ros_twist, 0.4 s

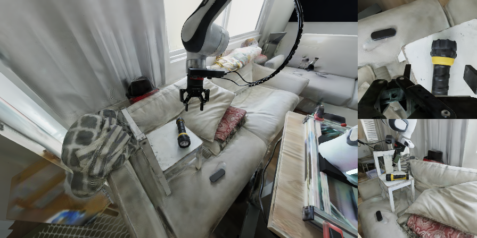R 543 117 473, -27 43 -86, 64 75 17, 74. Camera 320 486 827, 48 -54 -69, -78 -62 -6

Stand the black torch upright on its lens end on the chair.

twist: {linear: {x: 0.023, y: 0.034, z: -0.056}, angular: {x: 0.10, y: 0.01, z: -0.07}}
gripper: {position: 0.075}
